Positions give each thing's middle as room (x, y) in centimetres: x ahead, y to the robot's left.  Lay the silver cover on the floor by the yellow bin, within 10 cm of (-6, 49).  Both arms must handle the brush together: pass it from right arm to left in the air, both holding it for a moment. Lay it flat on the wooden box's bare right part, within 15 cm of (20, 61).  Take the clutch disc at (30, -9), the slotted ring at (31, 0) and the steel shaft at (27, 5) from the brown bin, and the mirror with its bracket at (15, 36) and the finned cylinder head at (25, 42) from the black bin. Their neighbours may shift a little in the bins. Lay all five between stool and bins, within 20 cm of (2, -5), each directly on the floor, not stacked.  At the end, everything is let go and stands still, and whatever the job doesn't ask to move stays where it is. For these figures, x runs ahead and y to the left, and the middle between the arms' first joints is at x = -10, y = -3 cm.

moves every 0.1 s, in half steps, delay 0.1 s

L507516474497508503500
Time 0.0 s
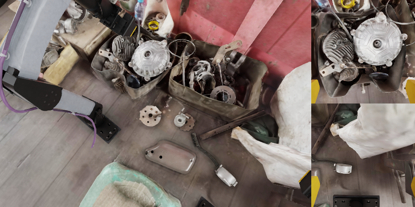C567 R595609241530587539580500439093 L469607365529588538577502437093

L513532450493516504500
L518542428491522505500
L513520443498518501500
L513516440500518500500
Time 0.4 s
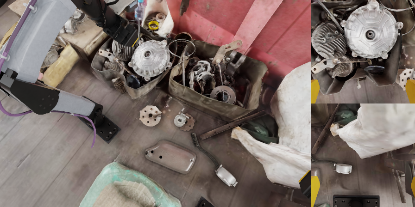C567 R595609241530587539580500439093 L472614357529591530572500430093

L514522435498518501500
L519536422494522505500
L512524446497514503500
L509524448497512503494
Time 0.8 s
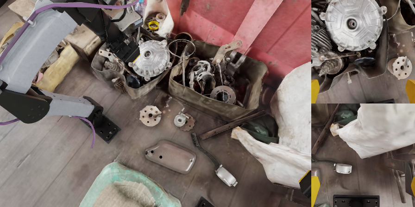C567 R595609241530587539580500439093 L475619346530592523562499421093

L508530444494512505494
L513538427492518506500
L508524450495512504500
L507524448495510504500
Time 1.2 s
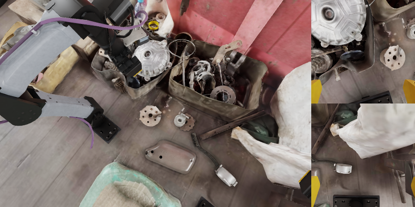C567 R595609241530587539580500439093 L477625338529594516554497416088

L508528444494510505500
L513540427491516508500
L506526451494508505500
L506526454495506507500
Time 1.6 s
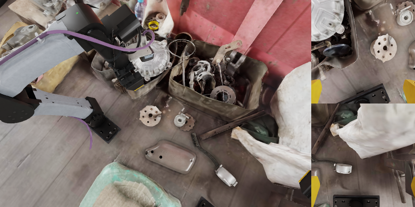C567 R595609241530587539580500439093 L479631326525597506544494410088

L509528448496508508500
L514540429493514511500
L508528452496506508500
L510530456496504508494
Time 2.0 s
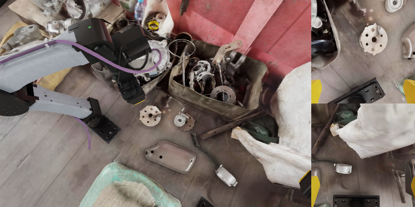C567 R595609241530587539580500439093 L481636316520598500535493407088

L515534452498506510494
L518546434497512515500
L513534456499506511500
L513534459502502509500
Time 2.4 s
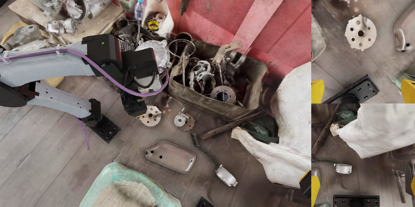C567 R595609241530587539580500439093 L483642306514599496527492404083

L515536452504504507500
L518546436503510513500
L513536456503506510500
L515536459504504507500
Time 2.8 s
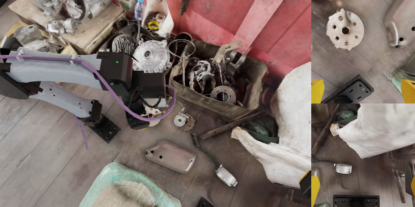C567 R595609241530587539580500439093 L485648297507600495521493402083

L515536452505506506500
L518546436508512509500
L513538456506506508500
L514536457507506505494
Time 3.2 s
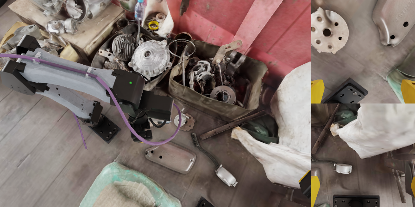C567 R595609241530587539580500439093 L487653289503600495514495401083

L516536453507508505494
L518546436506514508500
L514536455505508506500
L517534458504506502500
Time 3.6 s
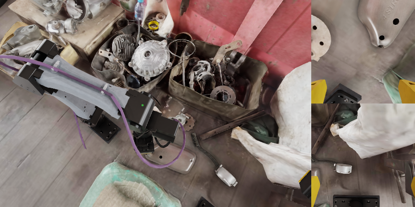C567 R595609241530587539580500439093 L490661279498600498505498400077

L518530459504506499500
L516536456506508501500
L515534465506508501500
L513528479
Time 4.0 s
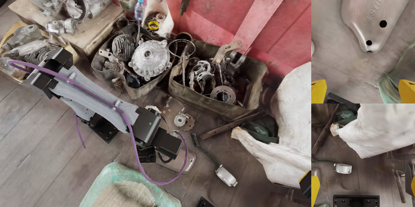C567 R595609241530587539580500439093 L491666273497600498501498400077

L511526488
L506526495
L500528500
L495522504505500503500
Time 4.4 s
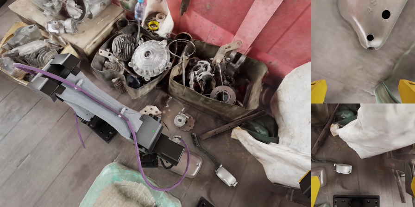C567 R595609241530587539580500439093 L493669270498600497499497400077

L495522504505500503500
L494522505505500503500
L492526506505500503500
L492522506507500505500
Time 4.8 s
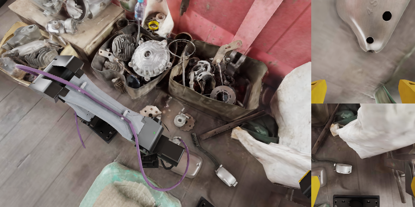C567 R595609241530587539580500439093 L494671270499600497499497400077

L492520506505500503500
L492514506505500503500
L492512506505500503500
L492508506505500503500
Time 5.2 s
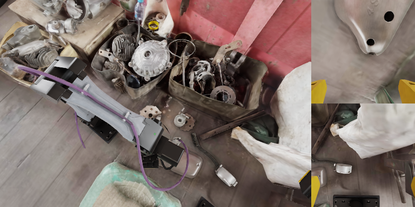C567 R595609241530587539580500439093 L494673270498600497499497400077

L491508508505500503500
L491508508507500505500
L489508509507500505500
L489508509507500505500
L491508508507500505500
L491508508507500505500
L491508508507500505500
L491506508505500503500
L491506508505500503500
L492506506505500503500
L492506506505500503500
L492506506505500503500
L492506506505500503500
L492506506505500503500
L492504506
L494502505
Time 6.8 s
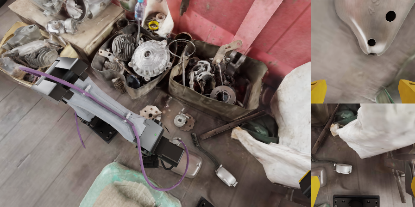C567 R595609241530587539580500439093 L494674270498600498499498400077

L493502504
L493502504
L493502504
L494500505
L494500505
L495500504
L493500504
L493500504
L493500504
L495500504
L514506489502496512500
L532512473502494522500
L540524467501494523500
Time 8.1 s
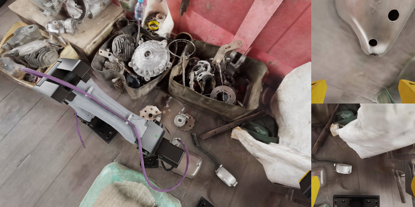C567 R595609241530587539580500439093 L494676270495600500500500400077

L536528468497494518500
L512534483496496514500
L503536487493496511500
L504524489491496505500
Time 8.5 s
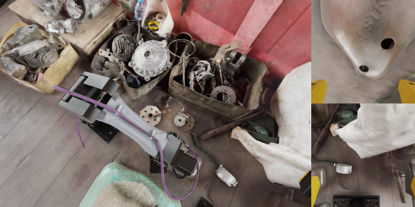C567 R595609241530587539580500439093 L499683267486599504500504400077

L507524486490496500500
L505528488490496500500
L502532490491496502500
L502524490491496502500
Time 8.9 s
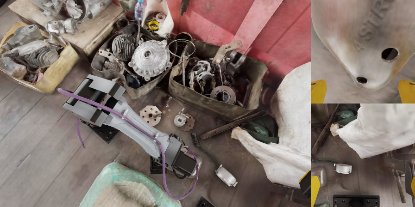C567 R595609241530587539580500439093 L499687267486599504501504400077

L504520489491498502500
L504516489493498501500
L502518490491498502500
L501520492491496502500
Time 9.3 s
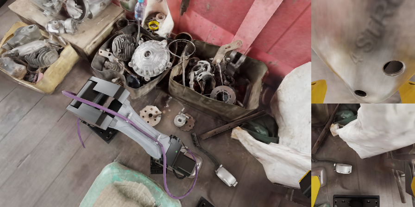C567 R595609241530587539580500439093 L499689267486599504501504400077

L501520492491496502500
L501518492491498502500
L501512492493498504500
L501508492493498504500
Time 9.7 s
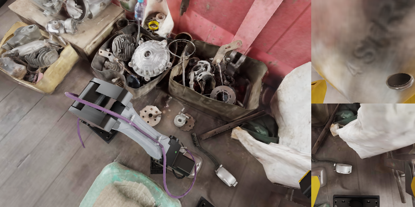C567 R595609241530587539580500439093 L499692267486599503501504400077

L501504492493498504500
L502502490493498501500
L502502490493498501500
L501502492493498501500
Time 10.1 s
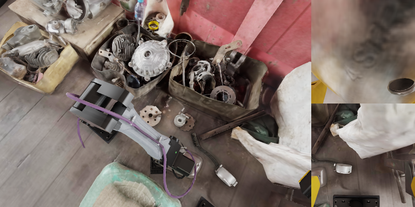C567 R595609241530587539580500439093 L499693267486599503501504400077

L501502494491496502500
L501500494493496504500
L499500493493496504500
L501500492493498504500
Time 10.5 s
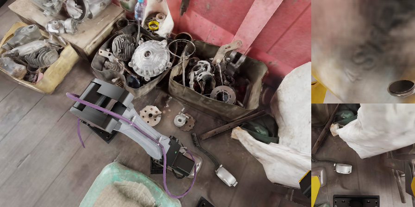C567 R595609241530587539580500439093 L499693267486599503501503400077

L501500492493498504500
L501500492493498504500
L501500492493498504500
L501500492493498504460
L501498492494498502460
L502498493496498501460
L503498495496498501460
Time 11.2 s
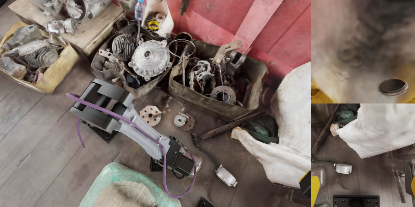C567 R595609241530587539580500439093 L499693266485599502501502400057

L503498495496498501460
L502498496496498501460
L503498495
L502498496
L503498495
L503498495
L503498495
L502498496
L503498495
L503498495
L502498496
L503498495
L503498495
L502498496
L503498495
L503468497
L503438500
L503422500
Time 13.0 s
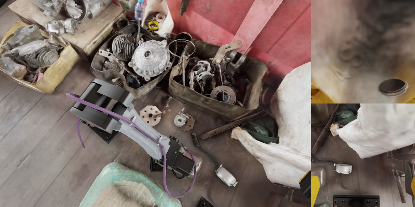C567 R595609241530587539580500439093 L499692266485599502501503400057

L504396502
L508378504495498497490
L511376504493498495490
L506376513495498494490
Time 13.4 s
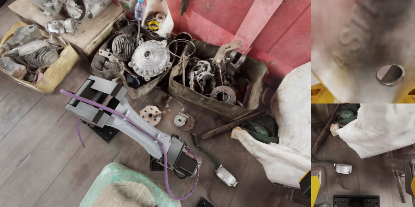C567 R595609241530587539580500439093 L499682266483599502502503400055

L495378525496498495490
L488382530
L484386544496498493490
L480394558497498490490
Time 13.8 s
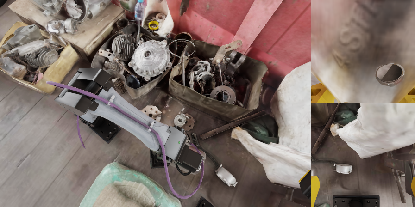C567 R595609241530587539580500439093 L499669269484599501504502400055

L473398568498496488490
L468412578498496488490
L460428584501496489490
L456442591502498490490
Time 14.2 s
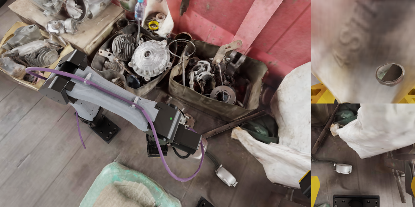C567 R595609241530587539580500439093 L496658279489599498510499401055

L463456572504500492490
L467456571505502491490
L467456573505502488490
L463454587504500486490
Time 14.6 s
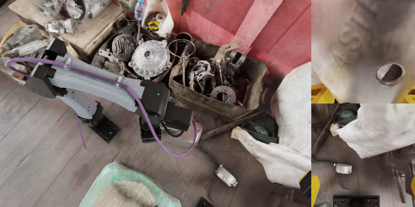C567 R595609241530587539580500439093 L492654288490599497514499401055

L469458572505500488490
L467458571507502486490
L466460572505504488490
L459456583505502488490
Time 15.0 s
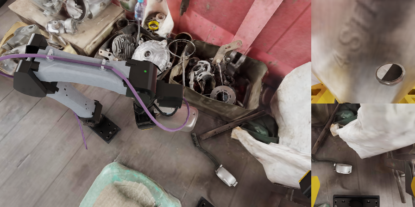C567 R595609241530587539580500439093 L488650299494600498518499402055

L465460568505502488490
R483520514496492501493 L461462563507504489490
R465540526491484502493 L457464564507502489490
R451556535486478501500 L451462576505498488490
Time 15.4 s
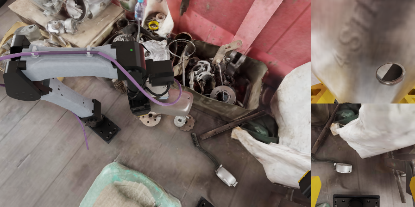C567 R592613243525589539583501444087 L483645311498600498524499403055

R468538524490488498500 L459466557505500488490
R475532523492492494492 L454468551507502489490
R473538527492490494492 L448470553505500491490
R461550535489484496500 L438468564504496489490
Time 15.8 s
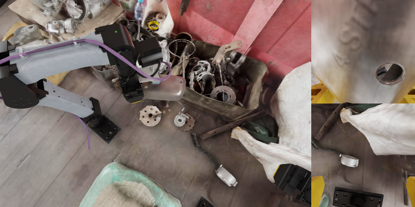C567 R585619247519592535589499454081 L477643320500600499530499404055

R473536524493492495500 L450472546504498489490
R478536526493494495492 L450474536504500489490
R474540532493492495493 L445476534504498489490
R462552539489484496500 L435478543504492489490
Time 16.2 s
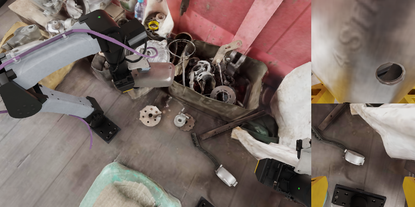C567 R577628253514594531594497467073 L467641331501600500539499408055

R476542530492490496500 L449480529505496491490
R477544532492492496493 L449482523505498491490
R472548536492490496493 L445484524505496491490
R460556543487484497495 L430484534505488491490
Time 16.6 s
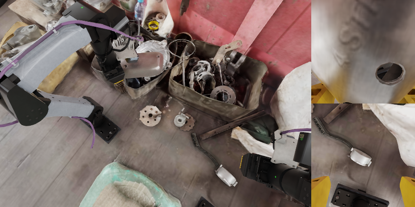C567 R570635257510596527597496478066 L457640338502600500549500413055

R474546534490490498500 L449486523505494491490
R474546534490490498492 L450486518504496492490
R470548535492486496493 L446488519504494492490
R456558541487480497500 L432488527504488492490
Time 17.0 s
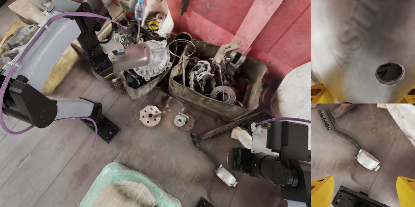C567 R564642262506597522599496488059 L446640343502600501558500419055

R470548533489486496500 L451488522504494492490
R471548534490488498492 L453490515505496493490
R467550535490486498492 L445490512505492493490
R456562538486480499500 L429492511506484495490
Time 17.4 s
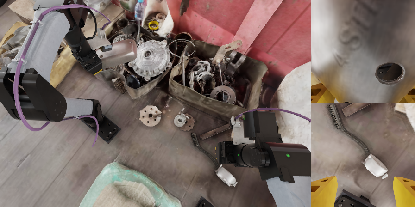C567 R557650268504599516600496500051 L435641345501600498567498426055

R466550528489486499500 L448492512506490495490
R464550529489484499493 L450494502507494496490
R460550530490482500493 L441496494507492499490
R450562536486476501500 L425502487506486501490
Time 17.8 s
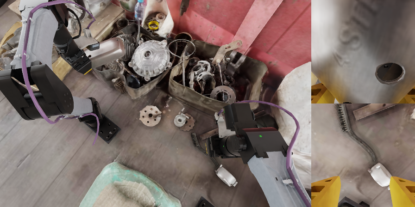C567 R552657272503599511600496508046 L426642345502600496574496433055

R460546530488480502500 L443502490506490501490
R464542532491482502494 L448508481503494503490
R461536537495482504494 L444512473502494506490
R453546541494478505500 L431516461501488507490
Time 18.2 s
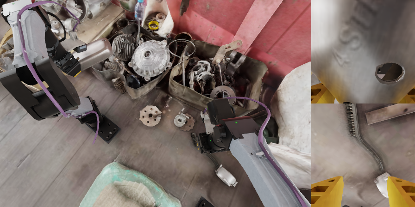C567 R547666276503600503598497517041 L416644341503600495582495442055

R460538530494482505500 L445510470501494507490
R472532520497488505500 L446510469502496509490
R483524514499492506500 L442512464501494507490
R486528511501494504500 L432516455498488507490
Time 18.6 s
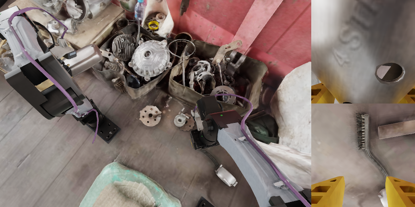C567 R543673280502600502597498524039 L405647334501600492588495452055

R488526505497494503500 L444510466499494508490
R489528496494494502500 L446520469499498508490
R491530489493494501500 L445528468499496508490
R491532486491496502500 L436538457496490508490
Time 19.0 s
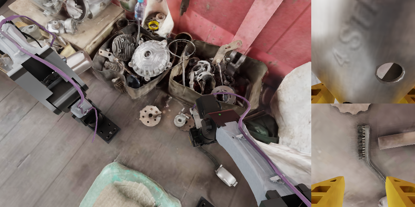C567 R542675283501600504597498525039 L397651327500599488592495460055

R493528485491496502500 L447526471499496508490
R493524485491496502500 L459540482500500510490
R493520485491496502500 L470556491502504509490
R493520485491496502500 L473576489501502507490
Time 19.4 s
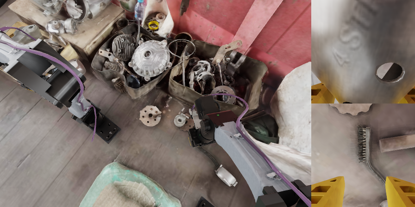C567 R542676283501600504597498525039 L391657323499599486594496465055

R494520484491496502500 L474556493504502507490
R493518482491496502500 L473554502506502511490
R495516481491496502500 L475560507507504512490
R493516482491496502500 L482578507505504509490
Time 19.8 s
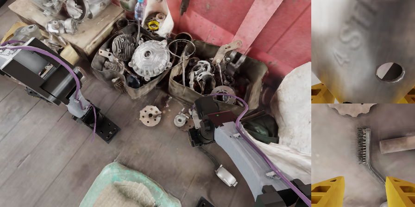C567 R542677283501600504597498526039 L390668321500599485594495466055

R493514482491498502500 L484560506505504506490
R494514484491498502500 L478550508505504509490
R495514481491498502500 L473542512507504512490
R493514482491498502500 L479546509506504511490
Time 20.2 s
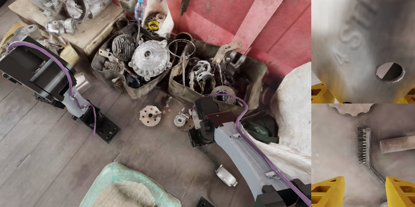C567 R542677283501600504597498526039 L390680321500599484594495466055

R495514481491498502500 L484540506505504506490
R494512484491498502500 L482530507506502508490
R494512484491498502500 L482522507506502508490
R494512484491498502500 L487518506505502506490
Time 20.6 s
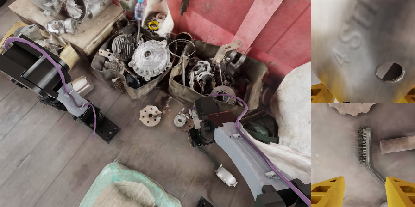C567 R542677283501600504597498526039 L390686321499599485594496466055

R494512484491498502500 L488518505504502505490
R494512484491498502500 L490512503504502505490
R494512484491498502500 L491514502
R496510485493498501500 L491514502
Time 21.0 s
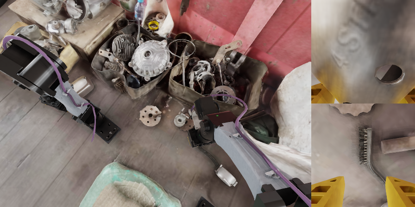C567 R541678282500600503597499526039 L389689321498599486594497465054

R498506488494498499500 L493516501
R498502491 L493512501
R501502492 L493506501
R501502492 L493504501503500503523
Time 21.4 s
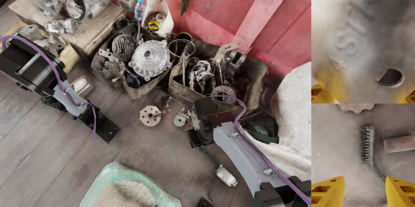C567 R541679282500600502597500526039 L389691322497599486594498465054

R501502492 L494502499501500502523
R501502492 L496502498501500502521
R501502492
R501502492
